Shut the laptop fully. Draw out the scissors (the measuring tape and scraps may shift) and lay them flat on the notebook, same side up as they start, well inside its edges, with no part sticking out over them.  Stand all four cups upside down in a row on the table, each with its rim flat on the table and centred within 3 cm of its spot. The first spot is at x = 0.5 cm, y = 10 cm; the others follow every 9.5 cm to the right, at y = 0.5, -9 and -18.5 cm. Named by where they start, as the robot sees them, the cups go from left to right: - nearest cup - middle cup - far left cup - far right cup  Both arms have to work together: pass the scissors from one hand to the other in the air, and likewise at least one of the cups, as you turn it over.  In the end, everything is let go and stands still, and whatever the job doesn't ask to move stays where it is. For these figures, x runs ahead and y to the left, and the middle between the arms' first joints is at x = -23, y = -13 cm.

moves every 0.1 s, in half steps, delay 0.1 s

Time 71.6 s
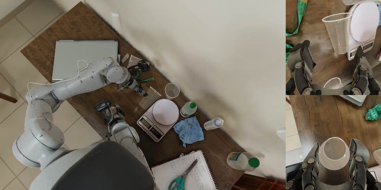C576 R460782302464570561586500551060e513757192 L501791327553584486550456426084e396736302

hold
hold
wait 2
R500508500
R500514500
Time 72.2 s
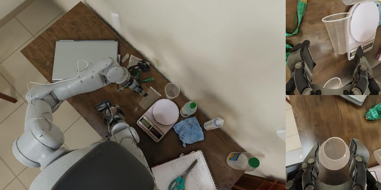C576 R460782302464570561586500550060e513758192 L501791327553584486550456426084e396735302

R500528500
R500536500
R501538498
R501534498
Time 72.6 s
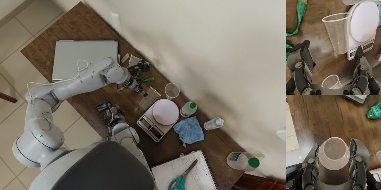C576 R460787302464570562587500550060e513758191 L501791327553584486550456426084e396735302

R501522498500498500526
R500512497500498500526
R500506500500500500520
R498504499500500500505 Le497492508
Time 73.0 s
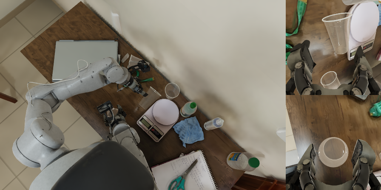C576 R461791302464570562586500551081e514758190 L501791327553584486550456426084e396735302

R500490500 Le498490509
R500476500
R504456501504500498500 L505506496500496500500
R508444503508500496500 L510510493500492500500
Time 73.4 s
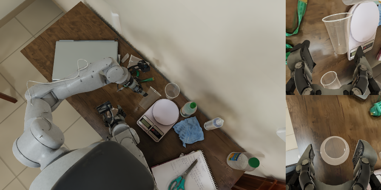C576 R460789301464571561586499551084e514758190 L502791328553584486551456426084e396735303

R516442502516502492500 L520520483500484500500
R525448496521502488500 L529528474500478500500
R532460491529500484500 L535540469498480499500
R536470489534500481500 L536546472498484499500
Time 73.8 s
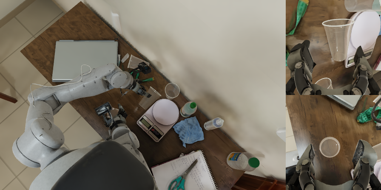C576 R464777301470564570586487549084e517758188 L506796326554584494560457433084e398738300

R539480484534500481500e530504443 L531548481497490500500
R536482482534500481500e528502441 L529546487
R536484482531502481500 L525536496
R536484482531500481500 L520528497
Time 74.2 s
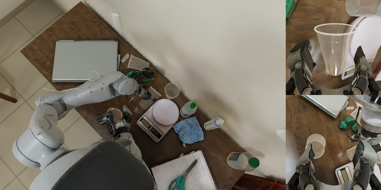C576 R472771299478547585583463542084e523758178 L512805323554584497564456438084e403743296

R536482484533500479500 L514518498
R537482483533502479500 L510510497
R536482482533500479500 L506504499500500500492
R534482481533500479500 L503502500500500500492
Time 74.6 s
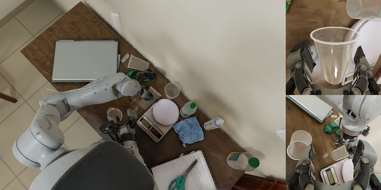C576 R479765296485527595577443529084e530757169 L514808323554584496565456438083e406744296

R536482482533502479500 L501500498500500500490
R536484482531502481500 L501500498501500498494
R533490485529500481500 L501500498501500498491
R530490490529500481500 L501500498500500500493
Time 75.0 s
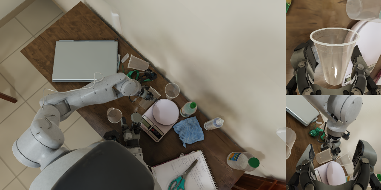C576 R486760293488504599568428511084e535754163 L515808323555584497565456438071e406744296

R526492499525502483500e499500492 L498500499500500500490
R520496507523502485500e492504501 L498500499500500500490
R515498516521502488500 L497496500500500500481
R508502523518500489500 L497492500500500500481
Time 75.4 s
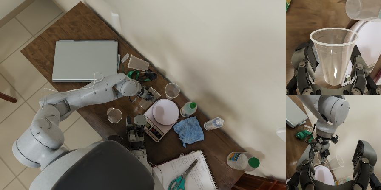C576 R490758292488487598559420497084e535754162 L515808323555584497564456438070e406743296

R508498526517500490500 L494476501500500500481
R508496526517502490500 L493464502
R507496520513502492500 L494444505
R504498515508500496500 L492430504500498500490
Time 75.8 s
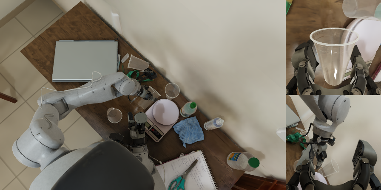C576 R491757295487477596554417487084e534755166 L514804322554584496564456438070e405743297

R503498510 L498450503e494498501
R502498507 L499448504496496499490e500500500
R504496505 L497436498488494499490
R504496505 L500434503491494496490
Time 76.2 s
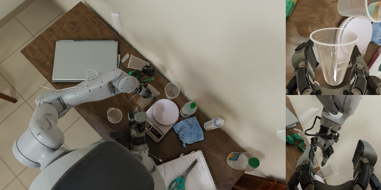C576 R491758297487474596553416485084e533755168 L512792322553585494566454441070e403741298

R502498504 L496434505487492498490
L491432498478490499490
L492432504482490497490
L489444504484490498490
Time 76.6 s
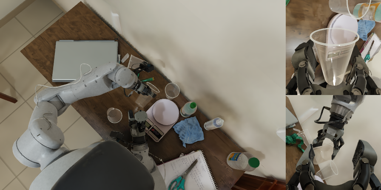C576 R491757297487474596553416485084e533755168 L510780320554583487569447451070e403739301

L488456499486490499490e486478519
L490462500488492499490e482476521
L489470502493496500490
L493478500493496500490
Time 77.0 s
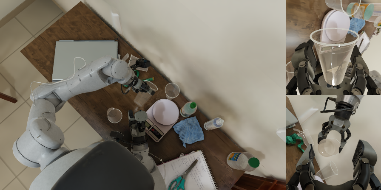C576 R491757297487474596553416484084e533755168 L508772320555581482572442461070e401736304

L494480501494496498490
L494484501496496499490e486482512
L492488501496496499490e484478515
L492490501
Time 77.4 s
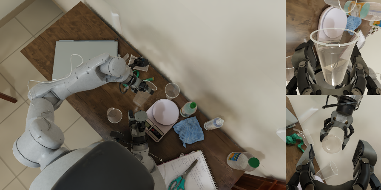C576 R491757297487474596553416484084e533755168 L507768319556580479572440466070e399734305

L493490500497498500490
L494488498494498501490
L496492502
L498494503e490486510
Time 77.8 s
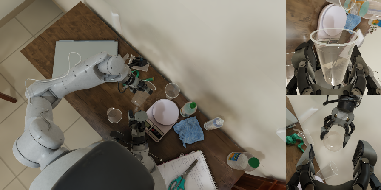C576 R491757297487474596553416484084e533755168 L505767318556580478573440468070e397732306

L499496504e491486508
L499498504
hold
hold
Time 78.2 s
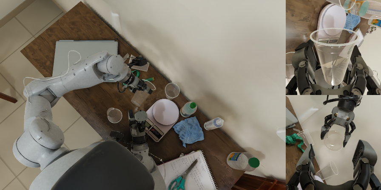C576 R491757297487474596553416484084e533755168 L505766319556580477573439468070e396730307

hold
hold
R502500507
R503498512
R505498526
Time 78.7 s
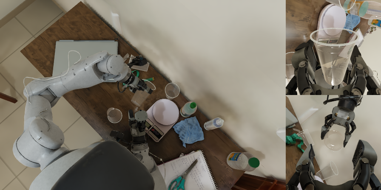C576 R491757298487474596553417484084e533755169 L505766319556580478573439468070e396730307

R506500539
R509498549
R508496553 Le492488507
R507496545 Le491486508
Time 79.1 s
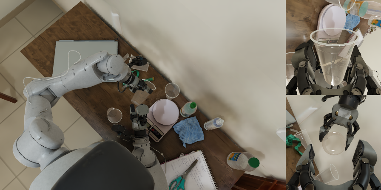C576 R493757306487474596553417484084e532756175 L505766319557579477573439468070e396730307

R506498536 L497502500
R502500521501500498485
R501500513501500498485
R499500504500500500483
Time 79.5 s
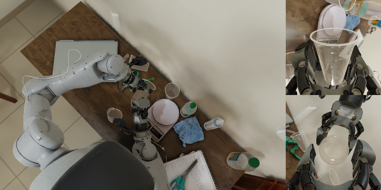C576 R494757312487473595553416484076e531756180 L505766319556580478573440468070e396729308

R499500502500500500491
R498500499498500499495
hold
hold
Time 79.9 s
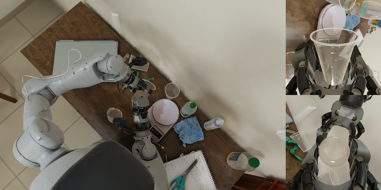C576 R494757312487474596553416484063e531756181 L505766319556580478573439468070e396729308

hold
R500502500500500500494
R500500500500500500494
hold
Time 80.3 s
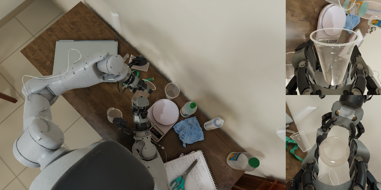C576 R494757312487474596552416484060e531756181 L505766319556579478573439468070e396729309

hold
hold
hold
R500500500500500500482
R500500500500500500482
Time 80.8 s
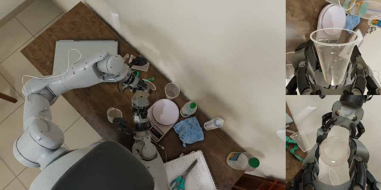C576 R494757312487474596552416484059e531756181 L505766319556579478573439468070e396729309

R500500500500500500483
R500500500500500500483
R500500500500500500483
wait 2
L500502500500498500527
L500502500500498500527
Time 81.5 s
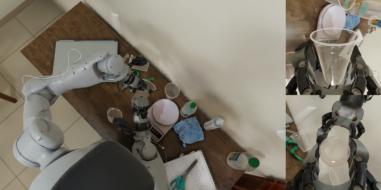C576 R494757312487474596552416484059e531756181 L505766319556579478573439468072e396729308

L500500500500500500521
L500498500500500500505
hold
hold
